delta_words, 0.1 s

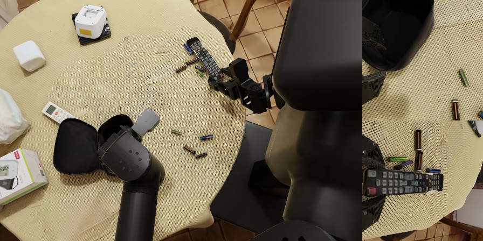R 138 939 423, -42 64 64, 83 -1 55, 49. L -154 848 87, -2 100 1, 77 2 -63, 40. Camera 955, 0 97 24, 100 0 0

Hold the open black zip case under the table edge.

R left 35 up 1 near 20 ccw 2 close 44 L left 38 up 4 away 41 cw 5 open 2
